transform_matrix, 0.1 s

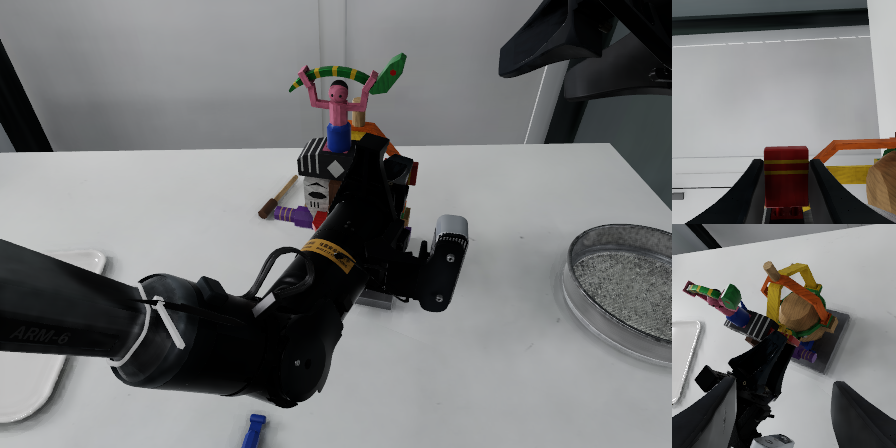R 295 -164 352, 62 42 -66, 18 -90 -40, 50. L 370 -80 213, 88 -47 4, 5 3 -100, 24. Camera -2 -21 470, 76 1 -65, 0 -100 -1
right matrix: 0.761 0.185 0.622 0.295 -0.129 -0.896 0.425 -0.164 0.635 -0.404 -0.658 0.352; gripper: 0.050
left matrix: -0.469 0.054 0.882 0.370 -0.882 0.027 -0.470 -0.080 -0.049 -0.998 0.035 0.213; gripper: 0.024

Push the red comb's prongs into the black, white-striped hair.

right matrix: 0.761 0.185 0.622 0.295 -0.129 -0.896 0.424 -0.164 0.636 -0.403 -0.658 0.352
left matrix: -0.468 0.054 0.882 0.372 -0.882 0.031 -0.470 -0.075 -0.052 -0.998 0.033 0.212; gripper: 0.000
